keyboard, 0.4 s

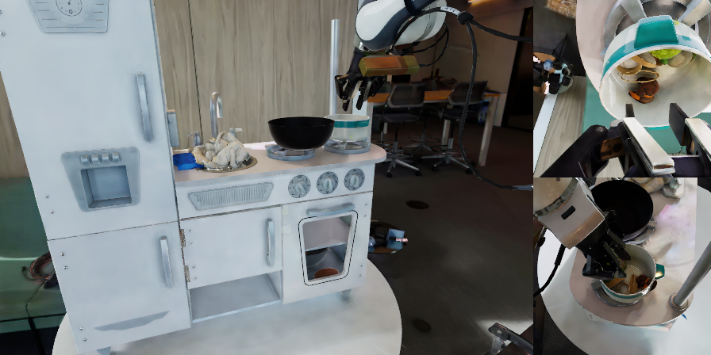R 236 100 898, -9 87 48, -98 2 -22, 38. Camera 669, -1 32 95, 100 3 0

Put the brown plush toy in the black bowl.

> s1 x1
